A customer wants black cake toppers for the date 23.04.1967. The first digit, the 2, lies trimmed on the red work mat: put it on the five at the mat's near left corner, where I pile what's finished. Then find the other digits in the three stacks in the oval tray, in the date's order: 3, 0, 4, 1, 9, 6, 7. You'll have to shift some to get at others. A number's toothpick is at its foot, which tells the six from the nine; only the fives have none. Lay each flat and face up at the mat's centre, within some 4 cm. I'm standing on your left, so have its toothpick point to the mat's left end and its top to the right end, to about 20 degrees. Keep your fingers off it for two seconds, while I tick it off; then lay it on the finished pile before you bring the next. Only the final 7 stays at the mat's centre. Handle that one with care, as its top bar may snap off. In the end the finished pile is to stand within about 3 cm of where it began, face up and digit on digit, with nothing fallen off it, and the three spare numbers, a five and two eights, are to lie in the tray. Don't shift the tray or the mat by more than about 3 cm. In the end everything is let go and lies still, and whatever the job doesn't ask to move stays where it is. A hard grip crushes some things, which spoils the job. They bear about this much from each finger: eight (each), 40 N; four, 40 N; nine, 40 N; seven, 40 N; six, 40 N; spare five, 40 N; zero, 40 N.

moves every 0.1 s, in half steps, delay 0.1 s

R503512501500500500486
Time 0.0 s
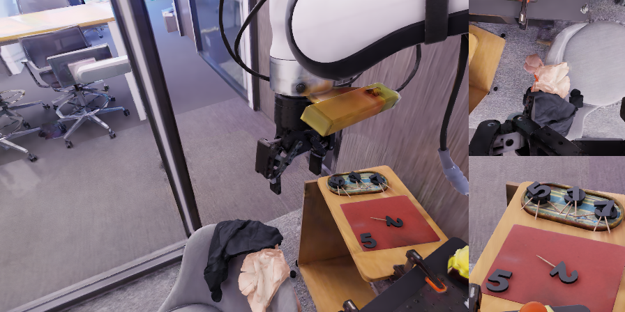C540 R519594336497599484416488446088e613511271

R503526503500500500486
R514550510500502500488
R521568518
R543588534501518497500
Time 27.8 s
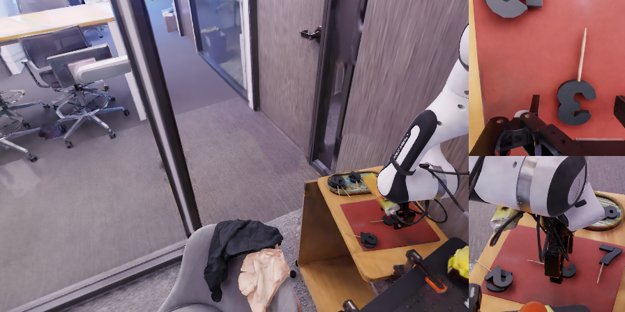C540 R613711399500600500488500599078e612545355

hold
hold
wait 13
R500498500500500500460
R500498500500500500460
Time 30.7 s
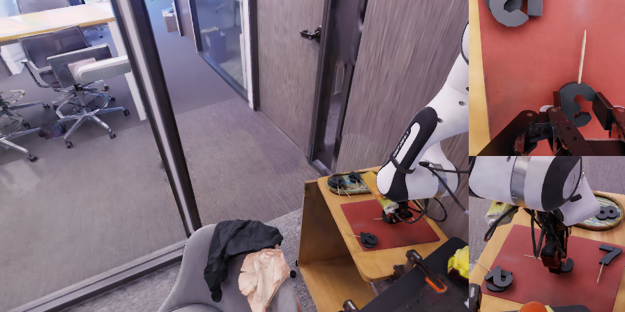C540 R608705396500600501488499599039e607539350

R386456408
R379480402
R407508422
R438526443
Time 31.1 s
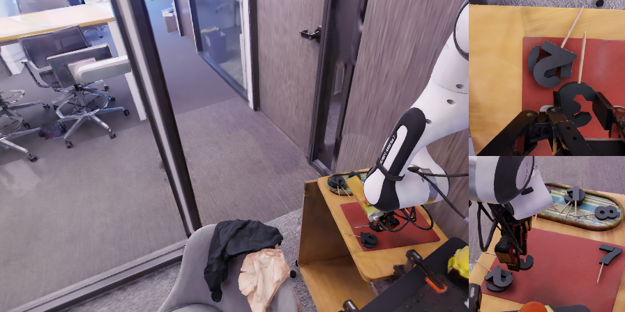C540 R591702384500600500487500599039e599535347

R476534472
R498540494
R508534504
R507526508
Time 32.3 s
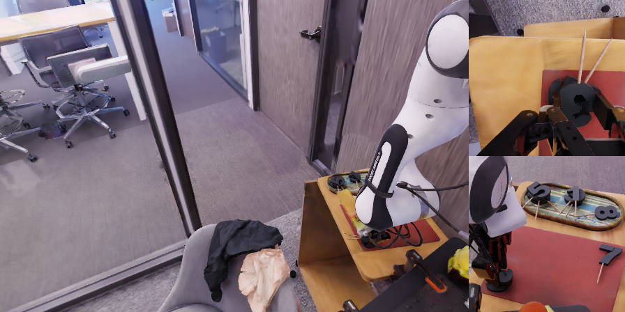C540 R588708381501600500488500599039e593539349

hold
hold
hold
hold
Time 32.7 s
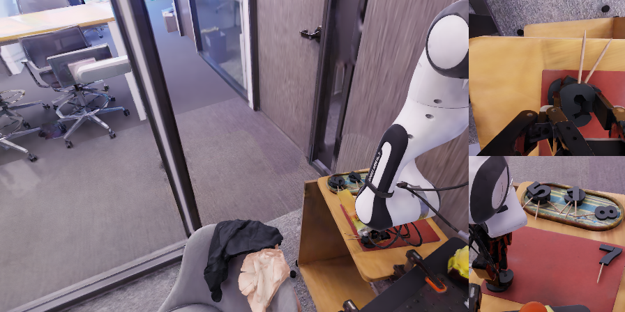C540 R588708381500600500488500599039e593539350

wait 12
R501498497
R502500495
R502500495
R501500496
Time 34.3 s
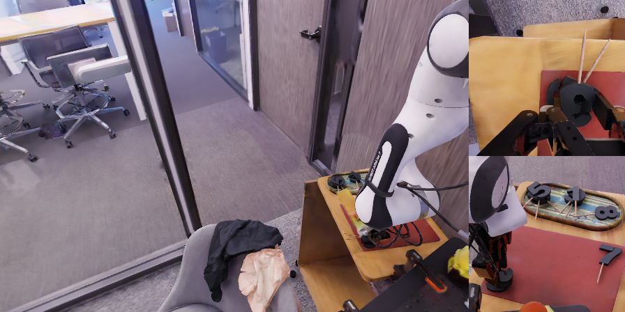C540 R588707381500600500488500599039e593539349

hold
hold
hold
R500500500500500500539
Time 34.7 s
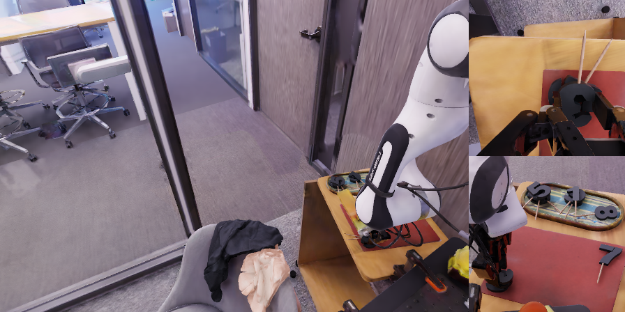C540 R588707381500600500488500599039e594539349

R500500500500500500539
R501488502500500500539
R499476503500500500531
R498462524498486501521
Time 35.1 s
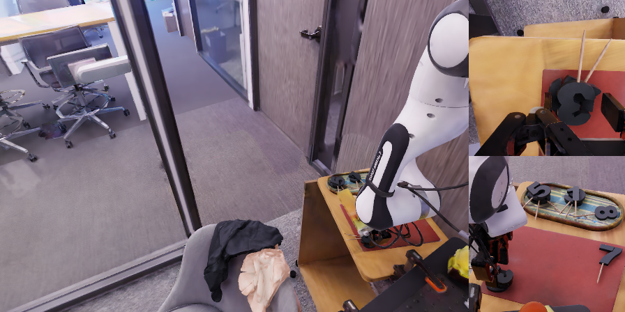C540 R588706382500600501487499599071e594537348

R496454544498472501512
R494454570498442501500
R495462590500416500500
R498474598499400498500
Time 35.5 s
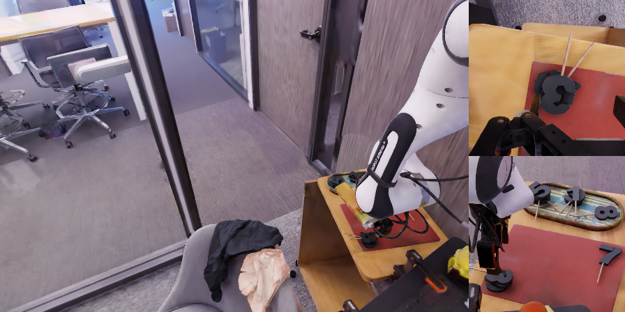C540 R587699390499600501457499590078e597534345

R498488598499392498500
R495498595497390499500
R492504594497388499500
R491512596497388499500
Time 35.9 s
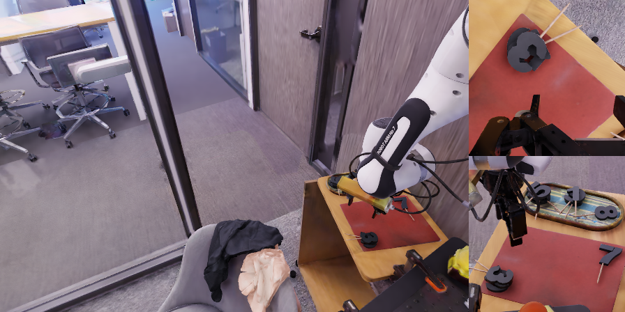C540 R587694403500600501415499553078e603534346

R489520597497386499500
R487528596497386499500
R485534596498386501500
R483538599498388501500
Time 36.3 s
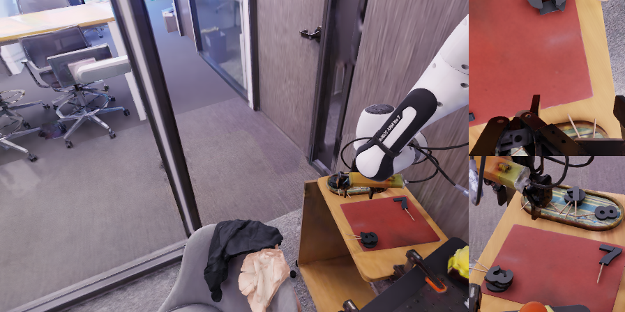C540 R586693415501600501400501495078e609537348

R484540601498388501500
R483542603496388501500
R480544606496388501500
R478550613497392503500
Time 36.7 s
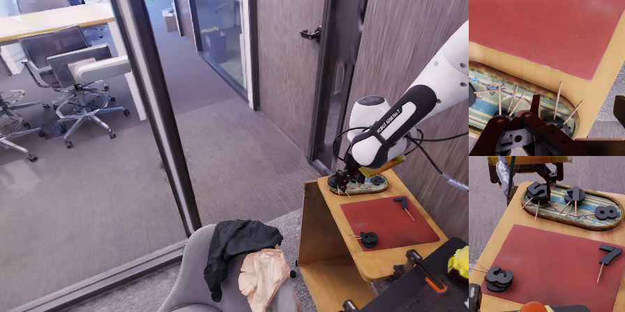C540 R586693428501600500420501440078e614544353

R478558620499396503500
R479568605499428503500
R479578588499458503500
R480578558497480503500
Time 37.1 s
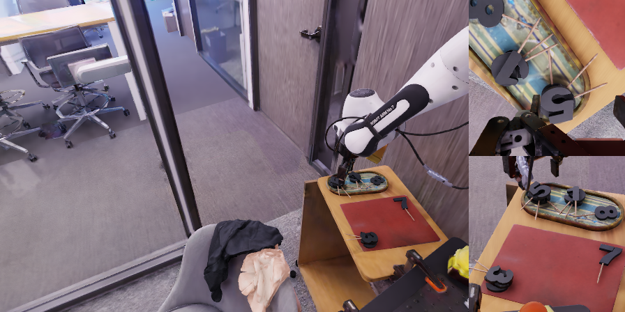C540 R585696440501600501445501416078e617552358

R481576536497492503500
R482562521
R482548515
R483538512
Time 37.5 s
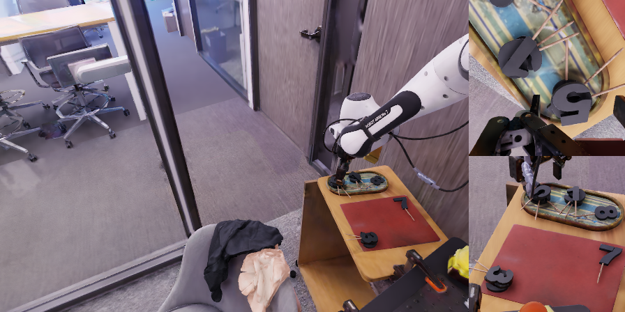C540 R585702443500600500448499414078e618558361

R485532512
R484530510
R486528509
R489522506
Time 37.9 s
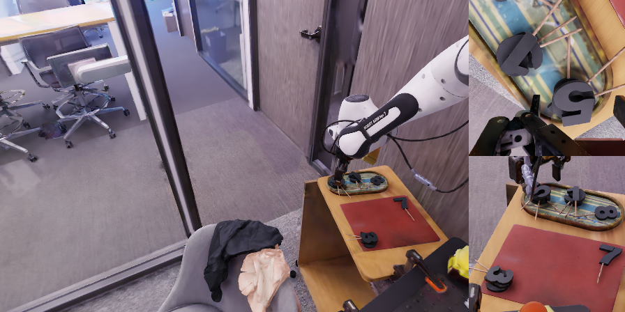C540 R583704444500600499449499414078e618561362

R498514505
R503504503
R507498502
R506494500
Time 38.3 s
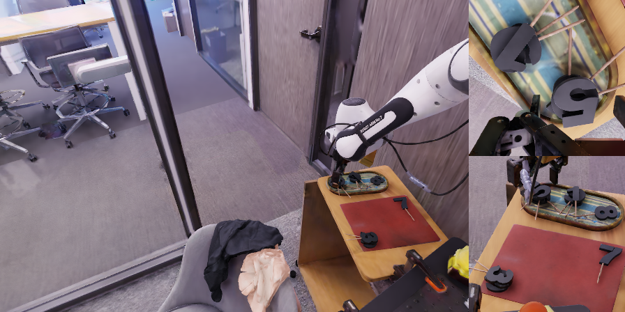C540 R582706445499600499449499414078e617564363

R503494497
R501494496
R501494496
R501494496
R502494495
R503494497
R503494497
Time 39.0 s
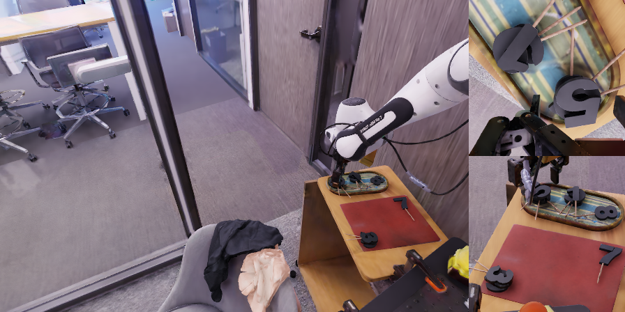C540 R583706445500600499449499414078e617564363

R502494495
R501496496
R500498494
R500500494
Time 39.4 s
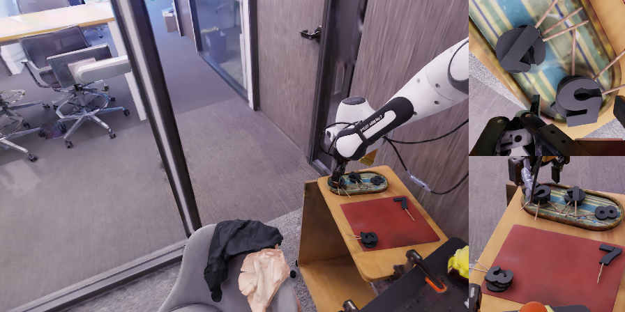C540 R583706445500600499448500414078e617563363

R500500494
R501500496
hold
hold
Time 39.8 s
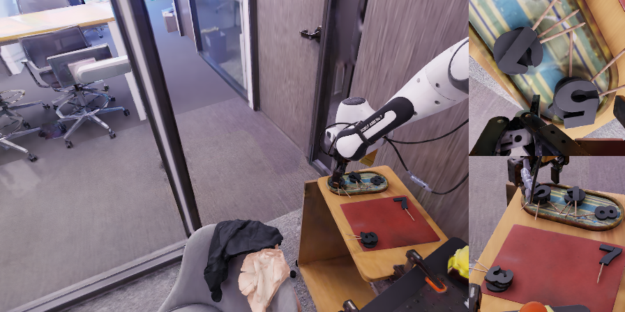C540 R583706444500600499448499414078e617563363

hold
hold
hold
R498500501501500502460
R498502501501500502460
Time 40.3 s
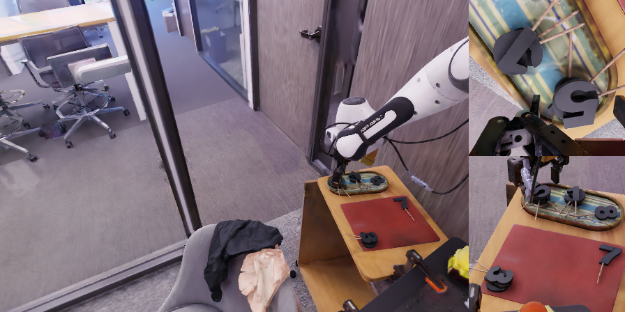C540 R583705444500600499448499414071e617563363

R498500501501500502460
R498500501501500502460
R498500501503500501460
R498500501503500501460
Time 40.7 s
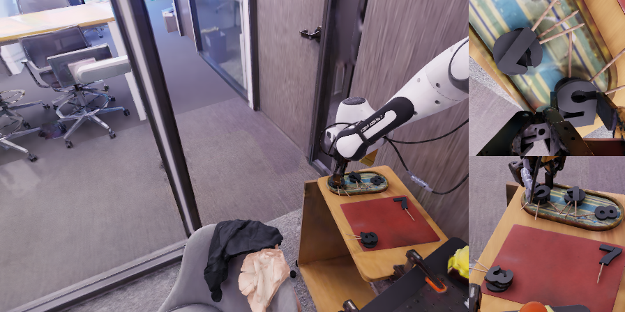C540 R583705444500600499448499414044e617562363

R498488501503500501460
R500476500503500501460
R500466483501522502460
R502458463501546502490
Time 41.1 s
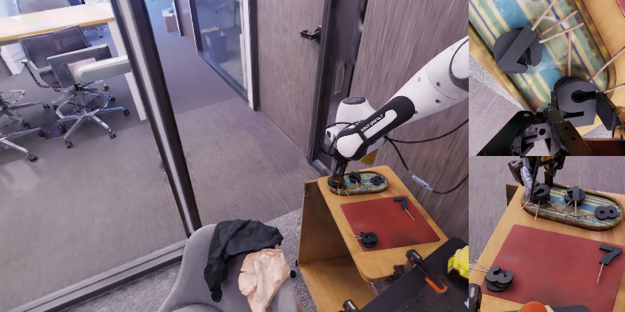C540 R583703443500600500444500417044e616559362

R501462447501576502490
R502470438500594500490
R501478436500606500490
R498484439500610500490
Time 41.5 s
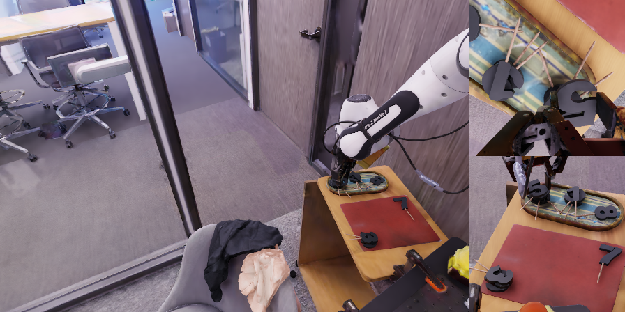C540 R584700437500600499416499446044e614553359

R497488442500612500490
R497490444502612499490
R498492446501614497490
R496496446499614498490
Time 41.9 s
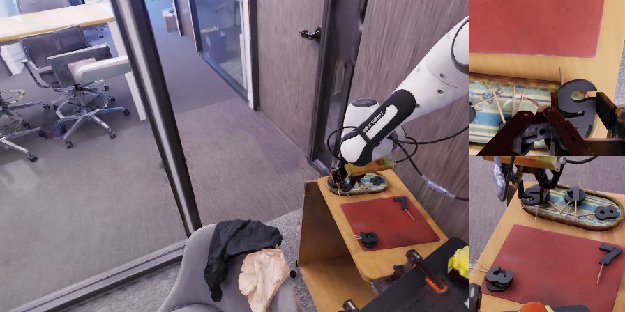C540 R584699428500600500400500502044e608547356

R494498445500614500490
R494500447500612500490
R496506444502612499490
R495510442502612499490
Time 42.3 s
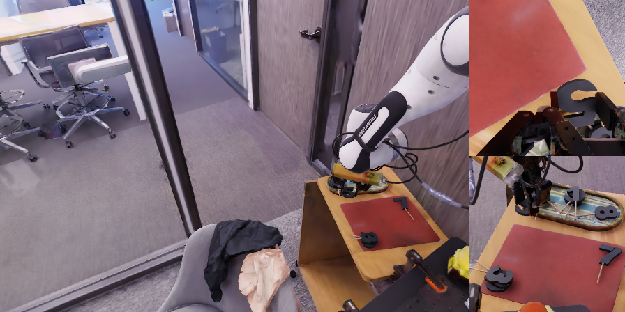C540 R585700421500600499418500558044e601544354

R494520439500610500490
R492528433500608500490
R492538446500576500490
R494546458500544500490
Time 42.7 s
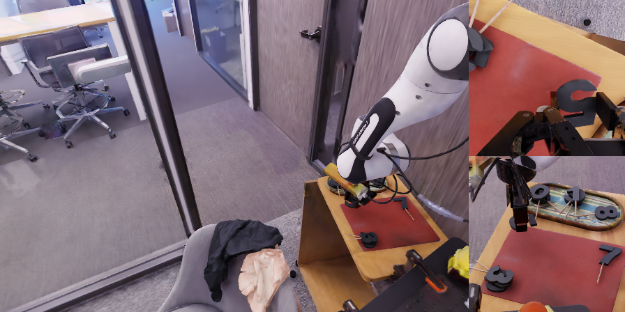C540 R585703411500600500460500592044e596542353

R492546477500520500490
R493548492500510500490
R492542503
R489534506
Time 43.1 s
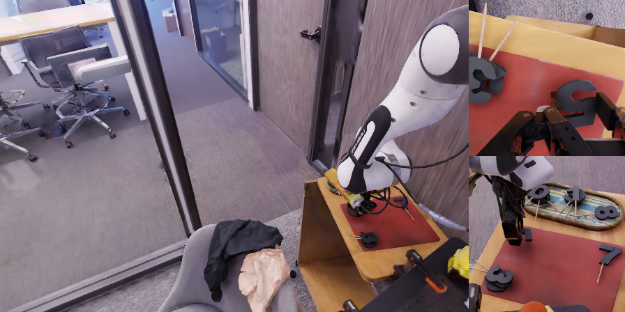C540 R586707407500600500469500595044e594544353

R487526511
R485522512
R486520513
R486520513
